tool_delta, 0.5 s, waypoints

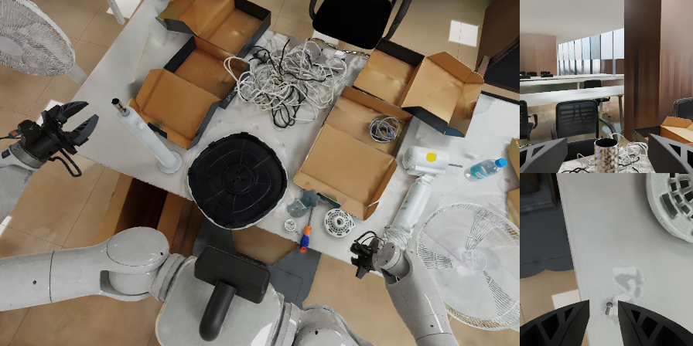R 362 1044 14, -15 98 9, 52 0 85, 19. L -450 615 373, 75 -7 66, 66 0 -75, 59. Camera 1120, 0 95 31, 100 0 0

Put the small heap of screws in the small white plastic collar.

R471502496499500503502 L500500500500500500501
